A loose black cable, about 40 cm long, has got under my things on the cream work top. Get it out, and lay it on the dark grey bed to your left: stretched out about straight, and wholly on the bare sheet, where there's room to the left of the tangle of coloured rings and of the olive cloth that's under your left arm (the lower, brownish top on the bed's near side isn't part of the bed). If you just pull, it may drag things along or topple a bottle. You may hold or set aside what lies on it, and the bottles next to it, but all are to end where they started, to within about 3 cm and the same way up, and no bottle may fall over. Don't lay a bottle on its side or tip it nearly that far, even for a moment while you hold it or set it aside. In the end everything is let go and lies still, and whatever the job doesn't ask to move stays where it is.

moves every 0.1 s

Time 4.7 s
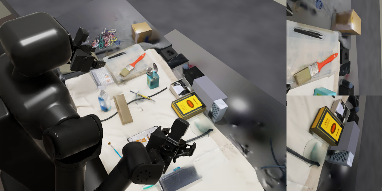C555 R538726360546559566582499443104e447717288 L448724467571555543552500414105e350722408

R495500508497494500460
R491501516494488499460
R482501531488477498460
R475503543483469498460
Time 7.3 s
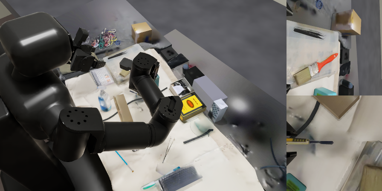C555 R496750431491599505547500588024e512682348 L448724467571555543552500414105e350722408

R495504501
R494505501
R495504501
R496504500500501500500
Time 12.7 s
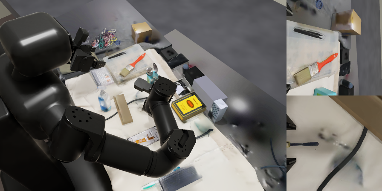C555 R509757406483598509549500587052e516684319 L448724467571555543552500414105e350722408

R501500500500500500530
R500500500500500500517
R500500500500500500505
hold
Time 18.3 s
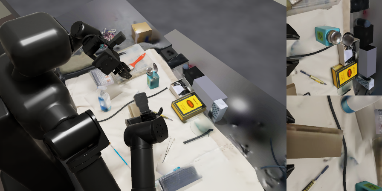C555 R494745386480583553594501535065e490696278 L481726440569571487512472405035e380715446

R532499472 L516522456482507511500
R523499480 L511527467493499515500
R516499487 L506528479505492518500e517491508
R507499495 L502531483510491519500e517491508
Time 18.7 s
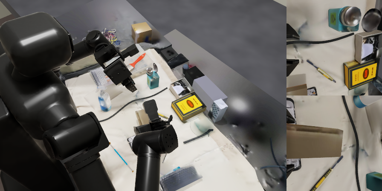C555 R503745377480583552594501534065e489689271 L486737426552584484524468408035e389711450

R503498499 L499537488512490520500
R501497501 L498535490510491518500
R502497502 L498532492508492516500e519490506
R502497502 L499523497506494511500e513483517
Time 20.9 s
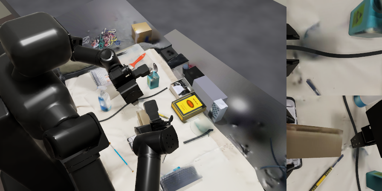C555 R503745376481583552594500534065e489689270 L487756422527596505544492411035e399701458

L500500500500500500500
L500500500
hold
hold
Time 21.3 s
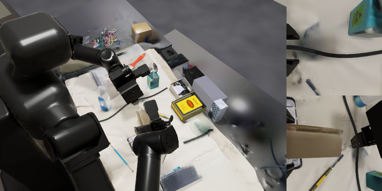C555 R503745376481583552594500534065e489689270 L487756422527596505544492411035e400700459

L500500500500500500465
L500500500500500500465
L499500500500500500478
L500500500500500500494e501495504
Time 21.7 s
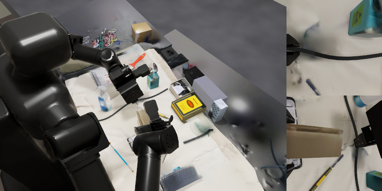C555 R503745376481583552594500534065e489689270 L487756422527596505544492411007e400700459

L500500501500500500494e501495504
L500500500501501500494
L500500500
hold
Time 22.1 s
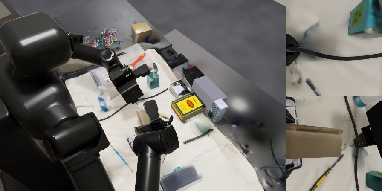C555 R503745376481583552594500534065e489689270 L487756422527596505544492411007e399699460

L500490500497501498494
L499480499494502497494
L501457500489503493494
L503440499484505490494
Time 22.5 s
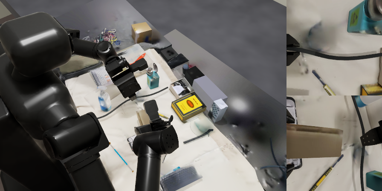C555 R503745376481583552594500534065e489689270 L486749421531595494541481411007e397697463

L505432502487504492494e492473522
L505432503491502495494e501470519
L505432505493502495494
L504433508493501496494
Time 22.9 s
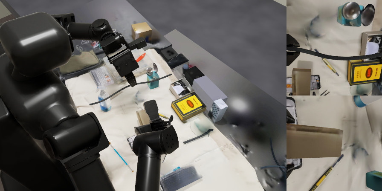C555 R503745376481583552594500534065e489689270 L487718422538589476534462414007e394684472

L497440520495501495494
L491446532497500494494
L482466547502498495494e467467519
L477482555507497495494e459471516
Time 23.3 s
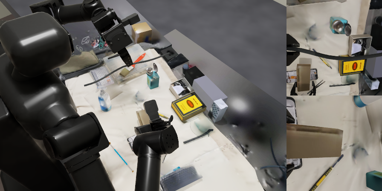C555 R503745376481583552594500534065e489689270 L481701438544586475532459415007e385674478

L472495558509497496494
L472498555507498495494
L472499557507497496494
L472500558507496496494
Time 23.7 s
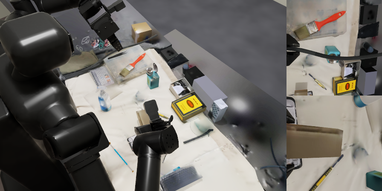C555 R503745376481583552594500534065e489689270 L469701461550585486533467412007e368667480

L472500557507497496494
L471500558507497496494
R494501506 L470500558507496496494
R488501512 L468500557507496496494
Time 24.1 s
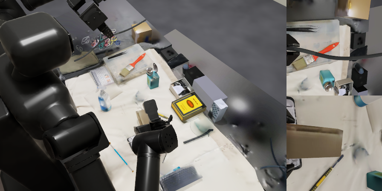C555 R502745377481583552594500533065e489691272 L457702485556583497534474410007e354663478

R476502525 L465502554507496499494
R468502534 L462503552507495502494
R461501540 L459505549506494505494
R460501541 L457506547506494507494
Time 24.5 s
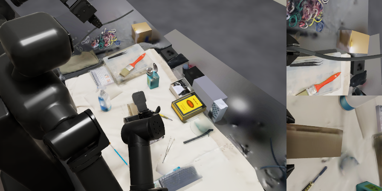C555 R490747390482584552595500533065e490701284 L440704507551585510542485410007e345658475

R460501541 L456507545506494507494
R460501540 L454507544506494507494
R468508531499499500490 L453508543506494508494
R477516522497499499490 L454508543506494508494
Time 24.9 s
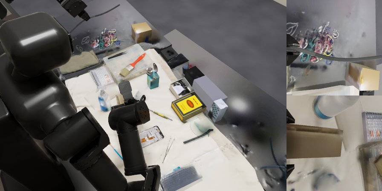C555 R477750403482584551594500533065e489710300 L421708526540589522550499413007e339654473

R488521511496499498490 L454509542505494508494
R492520505496499499490 L453510542505493508494
R496515502496500499490 L457509539505494507494
R497509502 L461508536505495506494
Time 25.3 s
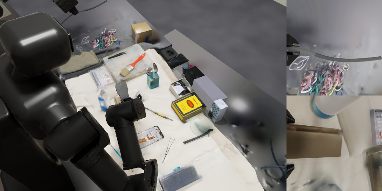C555 R474757405483587547594500534065e488712305 L402711543527591532556512418007e337652472

R499504502 L473506524503496504494
R500503500 L483504514502497503494
R500503499 L494501507
R500503499 L499500502
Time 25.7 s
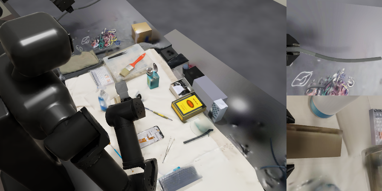C555 R474757406484587547594499534065e488712306 L396713548522591536558517421007e337652472

R500503499
R500503499
R500503499
R499502499
R499502499
R500502499
R500502499
R500502499
R500502499499500500521 L503505505
R500502499499500500521 L505510510501498501494
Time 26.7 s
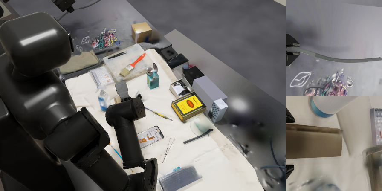C555 R474757406484587546594500534073e489712306 L397714550522590536559517421007e339653473

R500491499502499501517 L511521519503496502494
R500479500505498502506 L514528527504495503494
R515471498503492500500 L515533529504495503494
R528468497501486498500 L515532530505494503494
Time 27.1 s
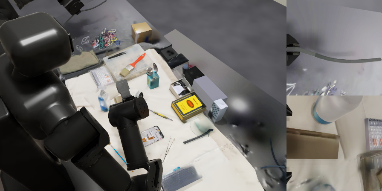C555 R474752404477585547592502540085e492709304 L402724559517589542562523425007e348662477

R551476500496481491500 L514532529504494503494
R560491498489477488500 L515533528504494503494
R568496498487476486500 L512532524503495503494
R568495498487476486500 L509531519502496503494
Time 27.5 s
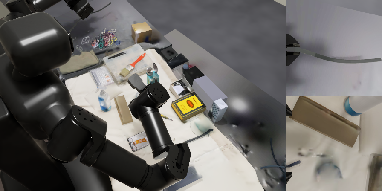C555 R497746403475594525571499571085e513687309 L409738572509586549567531433007e366670479

R561503498488478486500 L505528514502497502494
R554512498490480486500 L504527510501497501494
R534515498493487491500 L502525508501498502494
R518513499495493494500 L502523506
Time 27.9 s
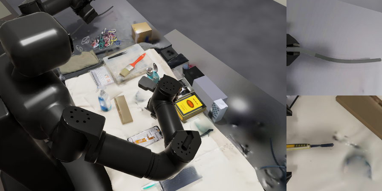C555 R515750402486599509553499585085e519678315 L411748576507586551568534435007e376673479

R506507500498496497500 L501516504501499501494
R501502500 L500510503
L500505502
hold
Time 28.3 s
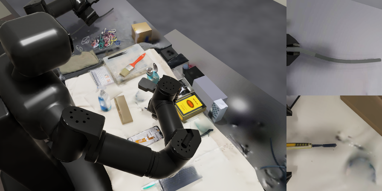C555 R516752402488599507550500587085e519678316 L411753577505585552569535436007e381675479

hold
hold
hold
R500501501500500500460 L501500499500500500520
R501502501500499500460 L501500499500500500520
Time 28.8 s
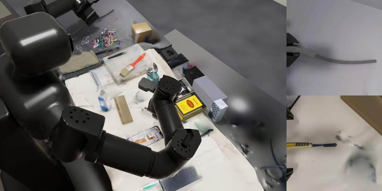C555 R516752402488599507549500587066e519678316 L411753577505585552568535436016e380674479

R501506501500498500460 L500491498500500500515
R501509502500498500472 L499481496
R500509502500499500484 L494463489499500499500
R499509501500500500493 L491452480498502499500
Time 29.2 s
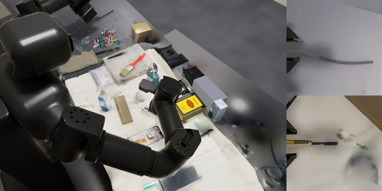C555 R517754403488599507548499588029e519679317 L409743574505586551569534436025e370671479

R499508500 L482451473498504498500
R499507499 L478458464496505496500
R499505500 L471461462495505497500
R499504500 L472460462496505497500
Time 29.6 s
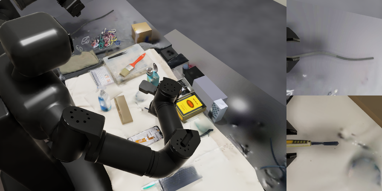C555 R517756403488599507548499588029e518680317 L399727561511589545567526431025e350663477

R499503500 L474464465496505498500
R499502500 L476468469496504499500
L485479477497503499500
L490487486
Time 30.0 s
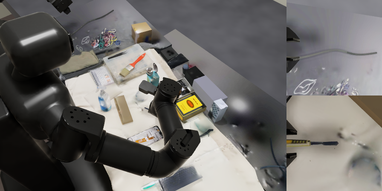C555 R517757403488599507548499588029e518680317 L389713549517590539565520426025e335650470

L497495493
L498499498
hold
hold
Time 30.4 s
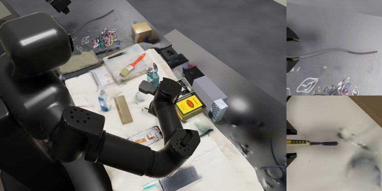C555 R517757403488599507548499588029e518680317 L389713548517591539564520426025e333648469

R500500500499500500471
R500500500499500500471
R500500500500500500483
R500500500500500500494
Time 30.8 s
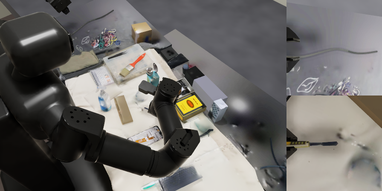C555 R517757403488599507547500588006e518680318 L389713547517591539564520426025e333648469

R500499500500500500494
R500499500500500500494
R500494500
R500489500
R494481508
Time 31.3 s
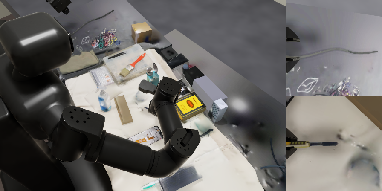C555 R517756402488599506547500588006e518680318 L389713547516591539564520426025e333648469

R488476517
R477484532
R471493541
R467499542500500501494
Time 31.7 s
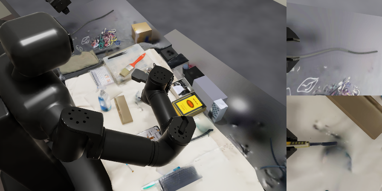C555 R507750415488599507548500588006e517681330 L389713547517591539564520426025e333648469

R468499541
R474505535500501500494
R479512528e484513528
R490516514e488513514
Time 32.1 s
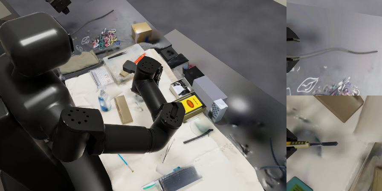C555 R499751428489599507549499587006e513684343 L389713547517591539564520426025e333648469

R494518503
R500513500
R499508500
R499504500
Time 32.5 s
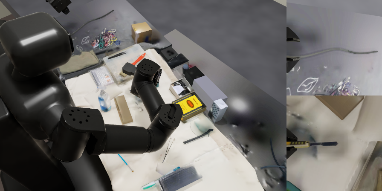C555 R497757429488599507549500587006e511687344 L389713547517591539564520426025e333648469

hold
hold
hold
R500500500500500500520
R500500500500500500520
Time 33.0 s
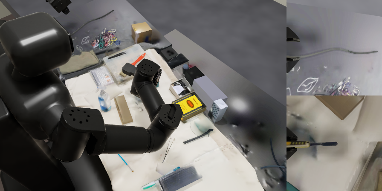C555 R497757429488599507549500587015e511687344 L389713547517591539564520426025e333648469

R500500500500500500516
R500500500500500500505
hold
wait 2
R500491500
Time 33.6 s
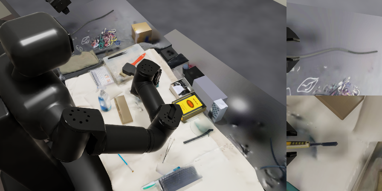C555 R497757428488599506549501587025e511686343 L389713547517591539564520426025e333648469

R500481499
R508466488501500500500
R516456478502501501500
R525461466503502502500
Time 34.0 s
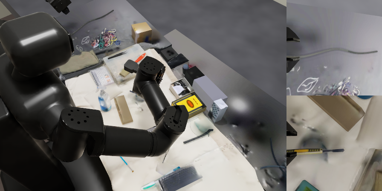C555 R501744422486599507550500587025e516682336 L389713547517591539564520426025e333648469

R529469459503502502500
R529476456502502502500
R525478460502502503500
R517485472
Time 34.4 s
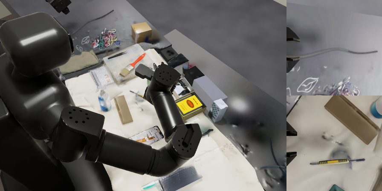C555 R512735405483598511552500585025e520676318 L389713547517591539564520426025e333648469

R512490483
R503495492
R501498497
hold
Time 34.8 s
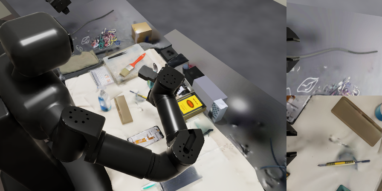C555 R514733402483598511552500585025e520675313 L389713547517591539564520426025e333648469

hold
hold
hold
hold
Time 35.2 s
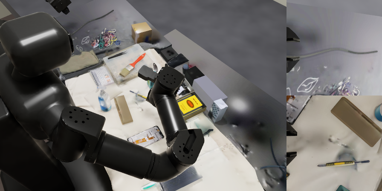C555 R514733402483598511552500585025e520675313 L389713547517591539564520426025e333648469

hold
hold
hold
hold
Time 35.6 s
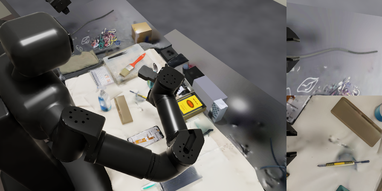C555 R514733402483598511552500585025e520675313 L389713547517591539564520426025e333648469

hold
hold
hold
hold
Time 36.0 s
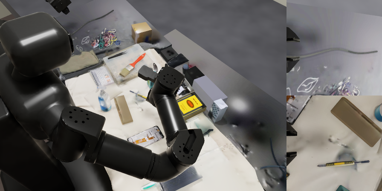C555 R514733402483598511552500585025e520675313 L389713547517591539564520426025e333648469

done
